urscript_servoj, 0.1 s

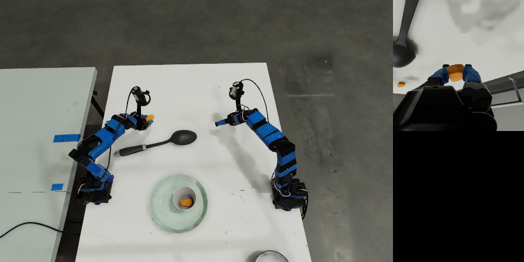R joints 62 27 -18 53 84, 273 -144 68, 41 26 -88, 41 -91 -8, 67. L joints -60 -2 19 35 84, 248 181 93, 53 -33 -79, 62 78 9, 24. Camera -198 -32 844, 47 2 -88, 4 -100 -1
servoj([1.0858, 0.4672, -0.3211, 0.9225, 1.4738]) # right
rq_move(104) # right
servoj([-1.0400, -0.0297, 0.3252, 0.6130, 1.4576]) # left
rq_move(201) # left

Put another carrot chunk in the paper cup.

servoj([1.1773, 0.6047, -0.4810, 0.9602, 1.4592]) # right
rq_move(102) # right
servoj([-0.9285, -0.1716, 0.4213, 0.6726, 1.4768]) # left
rq_move(255) # left
